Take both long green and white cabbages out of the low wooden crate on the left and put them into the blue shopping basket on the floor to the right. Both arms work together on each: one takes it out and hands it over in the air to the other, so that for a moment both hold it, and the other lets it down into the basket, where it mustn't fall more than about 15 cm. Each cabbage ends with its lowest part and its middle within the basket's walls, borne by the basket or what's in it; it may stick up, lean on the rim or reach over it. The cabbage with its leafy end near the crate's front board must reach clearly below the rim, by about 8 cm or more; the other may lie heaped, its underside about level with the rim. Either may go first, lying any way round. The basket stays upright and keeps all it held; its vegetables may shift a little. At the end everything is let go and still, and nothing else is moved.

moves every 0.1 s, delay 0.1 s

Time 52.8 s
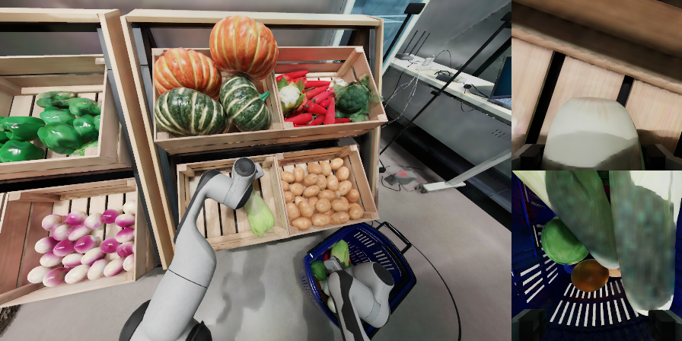C551 R598724256481598492540500408077e557628161 L486659359492591541588487546070e449636227

L497503498
L498503498
L498503498
L499503498
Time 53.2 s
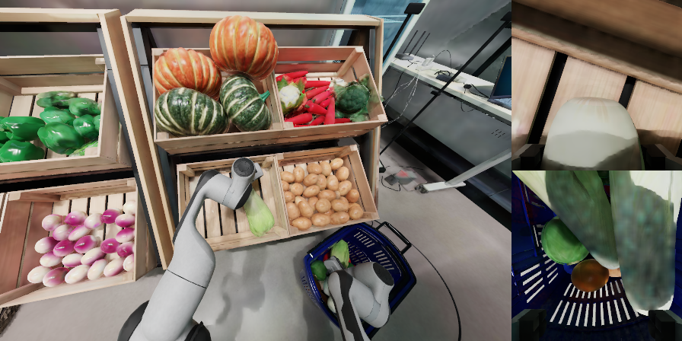C551 R598724256481598492540500408077e557628160 L485659358492591541588487546069e448636227

R500489500 L499492496
R500478500 L499481494
R500455500 L501460487499502498490
R499434500 L504439480499502497490
R498420499504497504500 L508424470499503494490
R497414499509495507500 L512418464499505492490
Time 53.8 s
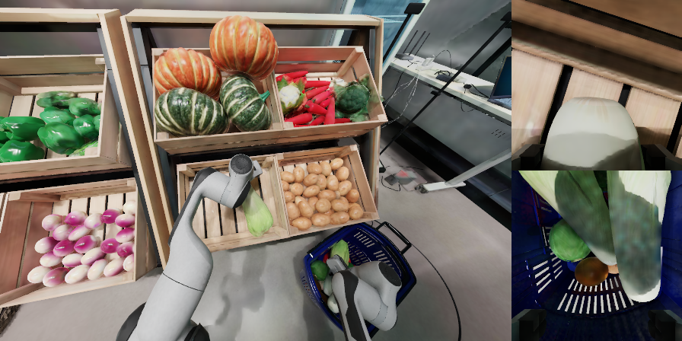C551 R598713256481598493540501408077e556626157 L484651357493591542589487544069e448635226

R496423497513493510500 L517433461498507489490
R496435497515491513500 L521450460497509487490
R497448497514491513500 L523467463497510487490
R496453498516489514500 L526482461497513485490
